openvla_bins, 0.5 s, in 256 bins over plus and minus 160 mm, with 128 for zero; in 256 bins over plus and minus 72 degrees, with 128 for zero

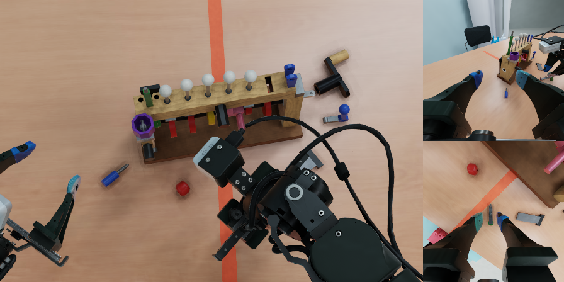R 43 84 885, -22 10 97, 65 -73 22, 23. L -188 31 792, 57 -75 34, 82 57 -10, 60. Camera 918, 0 -30 -95

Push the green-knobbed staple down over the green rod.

128 129 137 128 129 128 62 128 128 128 128 128 128 166
